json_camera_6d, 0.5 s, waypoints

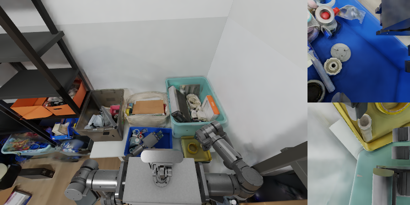R 439 336 1094, 44 44 78, 35 72 -60, 57, tips -59 -59 141, -74 -125 141, -51 -144 139, -6 -90 64. L 8 360 1171, 3 50 86, 43 -79 44, 118, tips -60 51 145, -88 182 129, -68 210 123, -11 105 32. Camera 1214, -3 -66 -75
{"right": {"position": [0.439, 0.336, 1.094], "rotation": [0.827, -0.538, -0.166, 0.349, 0.721, -0.598], "gripper": 0.057, "thumb": [-0.059, -0.059, 0.141], "index": [-0.074, -0.125, 0.141], "middle": [-0.051, -0.144, 0.139], "ring": [-0.006, -0.090, 0.064]}, "left": {"position": [0.008, 0.360, 1.171], "rotation": [-0.902, -0.357, 0.242, 0.430, -0.788, 0.441], "gripper": 0.118, "thumb": [-0.060, 0.051, 0.145], "index": [-0.088, 0.182, 0.129], "middle": [-0.068, 0.210, 0.123], "ring": [-0.011, 0.105, 0.032]}}

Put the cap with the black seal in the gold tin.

{"right": {"position": [0.440, 0.338, 1.095], "rotation": [0.826, -0.539, -0.167, 0.348, 0.720, -0.600], "gripper": 0.060, "thumb": [-0.059, -0.060, 0.141], "index": [-0.074, -0.125, 0.141], "middle": [-0.050, -0.143, 0.139], "ring": [-0.006, -0.090, 0.064]}, "left": {"position": [-0.003, 0.363, 1.167], "rotation": [-0.899, -0.346, 0.268, 0.435, -0.766, 0.473], "gripper": 0.121, "thumb": [-0.060, 0.052, 0.145], "index": [-0.089, 0.182, 0.129], "middle": [-0.068, 0.210, 0.123], "ring": [-0.011, 0.105, 0.032]}}
